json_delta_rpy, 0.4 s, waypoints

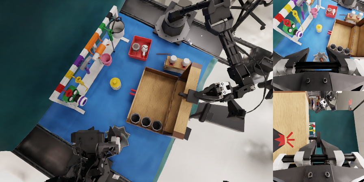R -253 -36 293, 78 63 2, -3 0 100, 11. L -1 254 282, 35 -61 -71, -86 -51 1, 59. Camera -118 201 891, 12 -22 -97, -87 -49 0

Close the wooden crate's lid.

{"right": {"position": {"x": 33.7, "y": 6.5, "z": 2.9}, "rotation": {"roll": -1.7, "pitch": 7.8, "yaw": -0.3}, "grip": 0.00}, "left": {"position": {"x": 0.0, "y": 0.0, "z": -0.1}, "rotation": {"roll": 0.0, "pitch": 0.0, "yaw": -0.1}, "grip": 0.88}}
